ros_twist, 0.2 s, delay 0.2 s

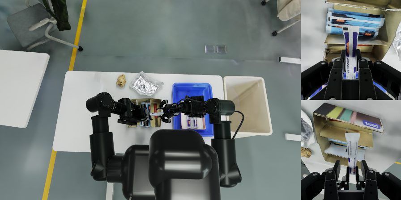R 314 14 187, 6 54 -84, -97 -18 -18, 44. L 300 87 161, 20 -14 -97, 97 19 17, 20. Camera 34 57 1351, 30 1 -95, 4 -100 0

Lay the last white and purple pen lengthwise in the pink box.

right_twist: {linear: {x: 0.003, y: 0.027, z: -0.042}, angular: {x: 0.00, y: -0.01, z: 0.00}}
right_gripper: {position: 0.000}
left_twist: {linear: {x: 0.000, y: 0.000, z: 0.000}, angular: {x: 0.00, y: 0.00, z: 0.00}}
left_gripper: {position: 0.000}
